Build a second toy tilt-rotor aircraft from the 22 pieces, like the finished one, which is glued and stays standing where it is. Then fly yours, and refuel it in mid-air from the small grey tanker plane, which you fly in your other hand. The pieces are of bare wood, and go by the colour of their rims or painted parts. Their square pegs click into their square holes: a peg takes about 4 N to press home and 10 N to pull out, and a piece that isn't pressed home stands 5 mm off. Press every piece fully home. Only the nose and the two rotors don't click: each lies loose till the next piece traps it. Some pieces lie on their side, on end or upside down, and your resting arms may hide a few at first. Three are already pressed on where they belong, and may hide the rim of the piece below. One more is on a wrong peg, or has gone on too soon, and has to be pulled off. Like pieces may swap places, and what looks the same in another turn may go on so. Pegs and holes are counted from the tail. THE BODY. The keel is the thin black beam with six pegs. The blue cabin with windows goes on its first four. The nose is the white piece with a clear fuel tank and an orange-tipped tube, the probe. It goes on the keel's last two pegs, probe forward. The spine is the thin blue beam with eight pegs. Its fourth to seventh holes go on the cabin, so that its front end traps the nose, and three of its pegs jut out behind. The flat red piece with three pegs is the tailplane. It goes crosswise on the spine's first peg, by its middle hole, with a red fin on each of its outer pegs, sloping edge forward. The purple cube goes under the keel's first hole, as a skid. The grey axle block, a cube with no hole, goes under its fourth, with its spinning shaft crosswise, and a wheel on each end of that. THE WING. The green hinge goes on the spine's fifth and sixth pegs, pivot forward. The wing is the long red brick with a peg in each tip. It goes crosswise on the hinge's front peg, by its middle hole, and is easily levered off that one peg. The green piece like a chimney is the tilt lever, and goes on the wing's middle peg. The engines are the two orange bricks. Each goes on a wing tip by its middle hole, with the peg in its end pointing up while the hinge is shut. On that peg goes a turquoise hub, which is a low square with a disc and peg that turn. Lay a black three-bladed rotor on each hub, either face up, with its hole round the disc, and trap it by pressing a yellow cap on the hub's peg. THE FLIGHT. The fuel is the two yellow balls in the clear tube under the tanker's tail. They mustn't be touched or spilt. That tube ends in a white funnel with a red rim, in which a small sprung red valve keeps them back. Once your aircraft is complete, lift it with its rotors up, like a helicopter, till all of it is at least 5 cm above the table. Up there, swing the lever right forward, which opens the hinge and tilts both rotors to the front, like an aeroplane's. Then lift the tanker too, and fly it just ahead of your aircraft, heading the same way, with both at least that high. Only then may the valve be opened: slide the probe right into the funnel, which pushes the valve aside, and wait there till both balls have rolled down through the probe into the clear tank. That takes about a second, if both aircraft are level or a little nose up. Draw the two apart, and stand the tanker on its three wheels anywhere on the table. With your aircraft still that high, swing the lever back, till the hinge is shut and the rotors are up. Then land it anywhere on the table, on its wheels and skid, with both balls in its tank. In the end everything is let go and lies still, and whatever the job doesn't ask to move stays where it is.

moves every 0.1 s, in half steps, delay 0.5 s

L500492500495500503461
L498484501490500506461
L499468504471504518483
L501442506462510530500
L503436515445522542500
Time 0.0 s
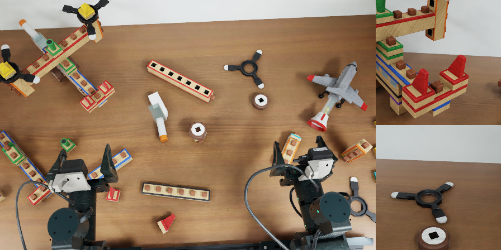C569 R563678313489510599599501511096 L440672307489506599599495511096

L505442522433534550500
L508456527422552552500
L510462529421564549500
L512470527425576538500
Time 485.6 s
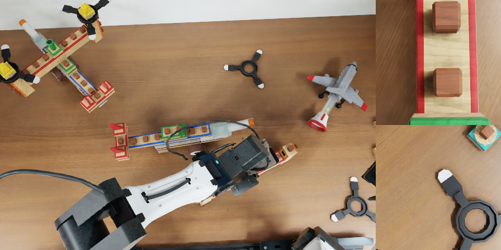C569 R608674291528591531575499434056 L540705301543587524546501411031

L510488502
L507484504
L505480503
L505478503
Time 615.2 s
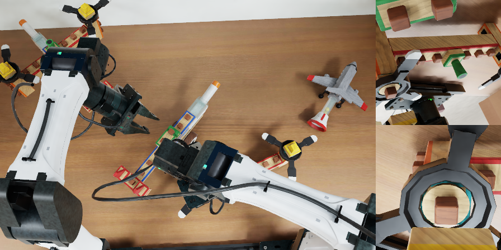C569 R508686285499600502591500542030 L478668319564576486559463572029

R500536498495500495490
R498532500497500497490
R493524503
R493518503498500500490
R493514503
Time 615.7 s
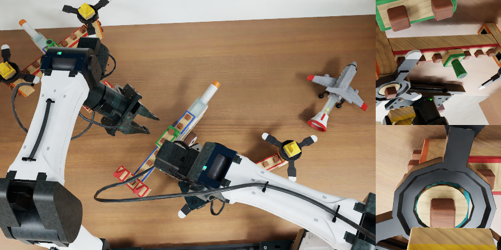C569 R509689284500600501590499543030 L478668319564576486559463572029

R498514500
R500512498
R500512500
R500512500
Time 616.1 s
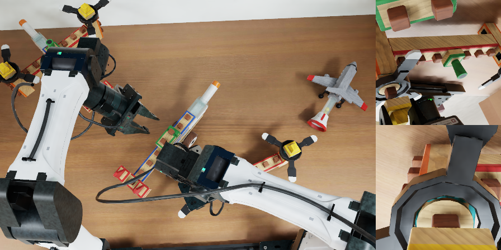C569 R508691285499600502590500543030 L478668319564576486559463572029

R500510500
R500510500
R500506500
hold
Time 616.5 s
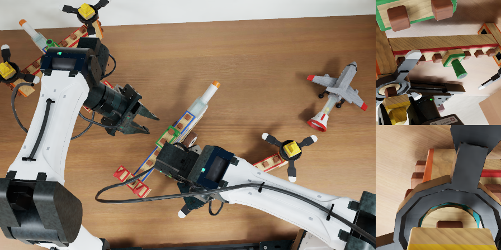C569 R508692285499600502590500543030 L478668319564576486559463572029

hold
hold
hold
hold
R496496501
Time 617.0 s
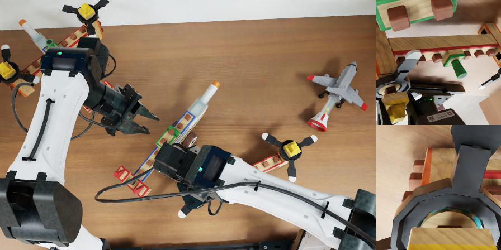C569 R508693285500600501590499543030 L478668319564576486559463572029

R493490503501500502490
R500494500500500500490
R507498496499500498490
R502498499498500500490
R496496501500500502490
R498496500
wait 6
R498496501
R498496501
R498498501
R498498501
hold
hold
hold
hold
R498502500
R500506500499500498490
R500510498
R500514500497500495490
R500514498497500495490
R502512500
R500508500
R500506500
R502506500
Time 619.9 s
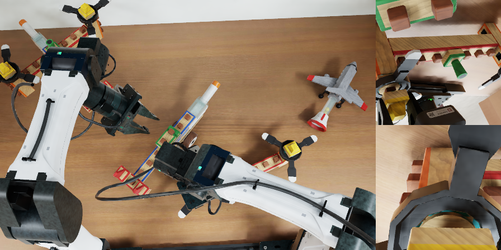C569 R508694285501600500590499543030 L478668319564576486559463572029

R500506500
R500506500
R500504500
hold
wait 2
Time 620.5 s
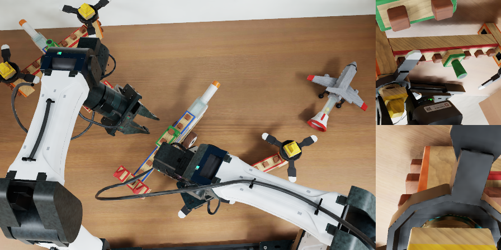C569 R508694285502600499590498543031 L478668319564576486559463572029

R507508496
R514512493
R517520490
R519526488499500496490
R519522490
R517526490
R523526483497498495490
R526526477499496494490
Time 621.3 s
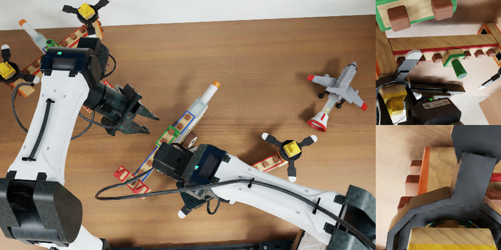C569 R508696285502600500590499543031 L478668319564576486559463572029

R516526492496500493490
R506526508492504490490
R514526495493500488490
R522524478492496490490
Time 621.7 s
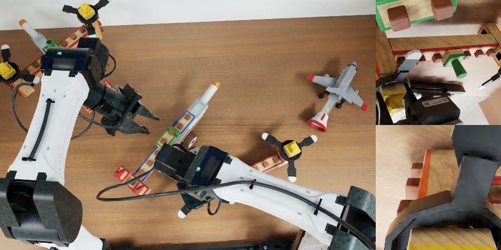C569 R508696285500600500590499543031 L478668319564576486559463572029

R516518483497496495490
R508512492502498499490
R507506496502498500490
R502500499504498501490
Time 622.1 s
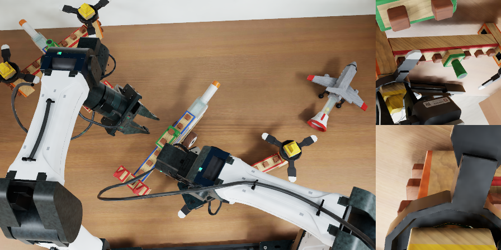C569 R508696285500600500591500542031 L478668319564576486559463572029

R504500499
hold
hold
hold
